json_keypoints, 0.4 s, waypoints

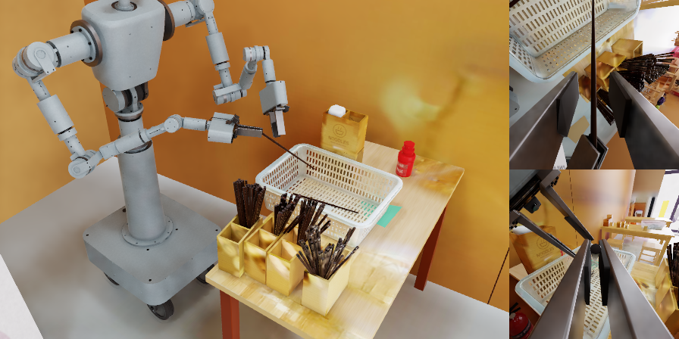R 588 108 358, 83 56 -9, 56 -83 0, 7. L 631 173 344, 51 -38 -77, 73 -28 63, 32. Base. Camera 1578 -1118 1272, -52 64 -56, 77 64 0
{"right": {"points": [488.9, 40.8, 369.3, 580.4, 118.8, 358.1, 595.5, 96.4, 358.2]}, "left": {"points": [569.5, 218.8, 436.1, 650.2, 165.9, 360.1, 612.3, 180.6, 327.5]}, "base": [0.0, 0.0, 0.000]}

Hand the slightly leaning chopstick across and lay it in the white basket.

{"right": {"points": [488.9, 40.8, 369.3, 582.4, 115.9, 358.1, 593.6, 99.3, 358.2]}, "left": {"points": [593.2, 204.3, 409.5, 673.8, 151.1, 333.9, 637.5, 165.3, 302.0]}, "base": [-0.1, 0.0, 0.000]}
